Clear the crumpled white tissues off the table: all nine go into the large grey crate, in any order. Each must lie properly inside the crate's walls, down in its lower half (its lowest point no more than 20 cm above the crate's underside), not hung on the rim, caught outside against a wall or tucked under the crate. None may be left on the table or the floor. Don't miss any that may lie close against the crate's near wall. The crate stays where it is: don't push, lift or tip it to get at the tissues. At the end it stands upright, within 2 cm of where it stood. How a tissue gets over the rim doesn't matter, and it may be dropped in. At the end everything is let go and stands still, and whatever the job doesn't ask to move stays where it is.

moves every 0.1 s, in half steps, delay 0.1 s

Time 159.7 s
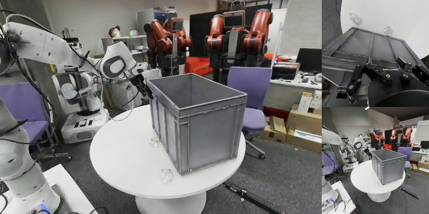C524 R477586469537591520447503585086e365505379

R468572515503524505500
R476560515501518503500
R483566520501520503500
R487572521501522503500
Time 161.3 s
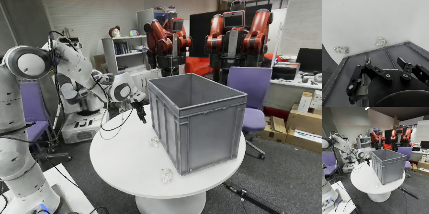C524 R466629482528595512490490599086e381513395

R512580529499520502500
R513562525500516500500
R515568526501514498500
R517572525501514498500
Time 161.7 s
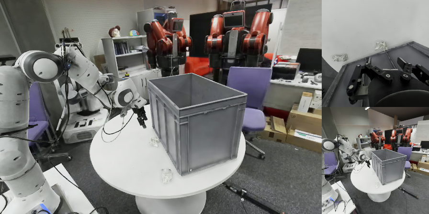C524 R465640485526596510501489599086e386518401

R515578524500516500500
R514564521501512498500
R519558521499508497500
R520548515499506496500
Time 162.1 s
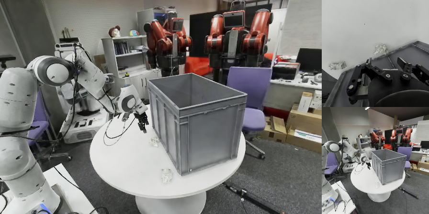C524 R465652488524597509509488599086e390523406

R521542513499504496500
R520536511
R518530508499502496500
R517524507
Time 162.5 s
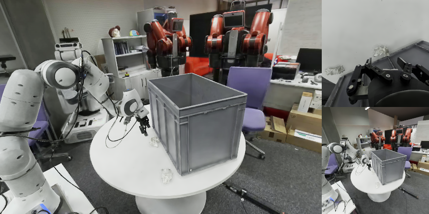C524 R466659490523597509512488599086e393527410

R515518507
R515516507498500493500
R513516506497500495500
R513516506
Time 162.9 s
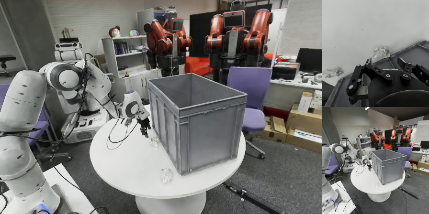C524 R467662490523597509513488598086e395530412

R511512506
R511506504
R512500502500500494500
R510498501500500494500
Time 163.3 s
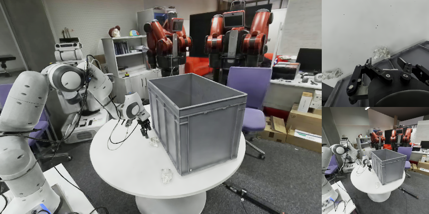C524 R467664491523597508514488598086e395531413

R510496501500500494500
R506498500
hold
hold
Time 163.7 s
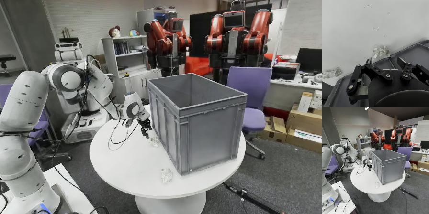C524 R468664491525596508513488598086e395531413

hold
hold
R498508499498492499500
R496516501496486499500
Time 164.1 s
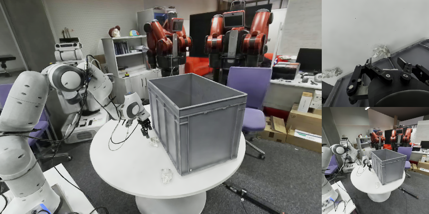C524 R469664491526596508513488598086e395532413

R494524500494480498500
R493526502494476500500
R495526503494474500500
R499526504492472499500
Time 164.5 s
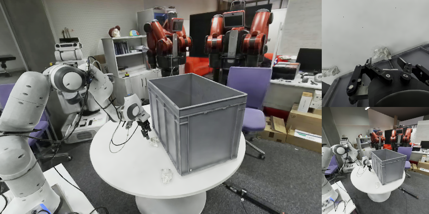C524 R468667491526596508506490599086e396533414

R501526504492470499500
R503524505494470500500
R503524505496478501500
R504524506497484501500
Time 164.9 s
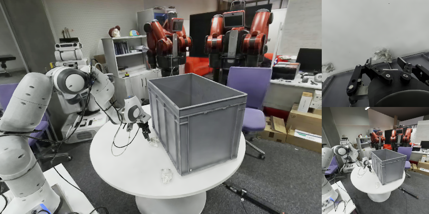C524 R468671491526596507494494600086e397535415

R504524506499490502500
R506524506499490502500
R507526504500492500500
R510526503500494500500
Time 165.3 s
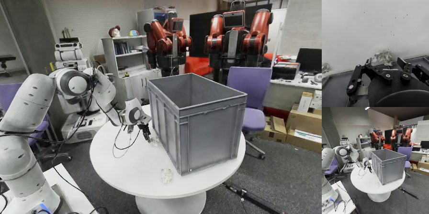C524 R468674492526596507491495599086e399538417

R510526503
R510526501
R510524503
R510522503
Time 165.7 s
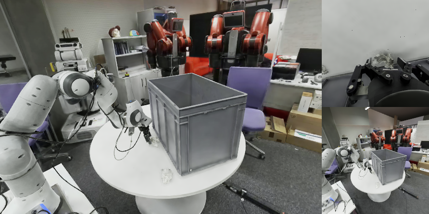C524 R468678492526596507490495599086e400541418

R509520505
R509518505
R509518505
R507512504
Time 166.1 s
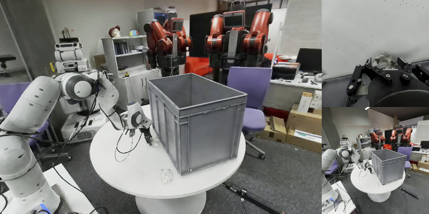C524 R469682492526596507490495599086e401543419

R506508502
R504502501
hold
hold
